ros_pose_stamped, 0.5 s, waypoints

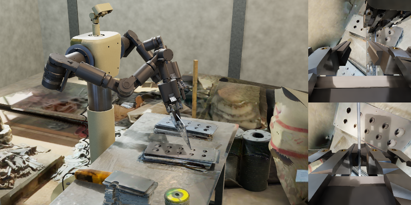R 483 -55 200, 31 0 -95, -81 -52 -26, 4. L 467 32 274, 43 -31 -85, -82 -54 -22, 38. Camera 948 -1674 900, -32 88 -34, 94 34 0
right_pose: {position: {x: 0.4833, y: -0.0549, z: 0.1996}, orientation: {x: -0.861, y: 0.484, z: -0.135, w: 0.077}}
right_gripper: {position: 0.0042}
left_pose: {position: {x: 0.4667, y: 0.0324, z: 0.2743}, orientation: {x: 0.832, y: -0.481, z: 0.276, w: 0.027}}
left_gripper: {position: 0.0379}

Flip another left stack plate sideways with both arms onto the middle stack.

right_pose: {position: {x: 0.4877, y: -0.0524, z: 0.2052}, orientation: {x: -0.857, y: 0.489, z: -0.139, w: 0.085}}
right_gripper: {position: 0.0000}
left_pose: {position: {x: 0.4665, y: 0.1409, z: 0.1457}, orientation: {x: 0.929, y: -0.259, z: 0.121, w: 0.234}}
left_gripper: {position: 0.0398}
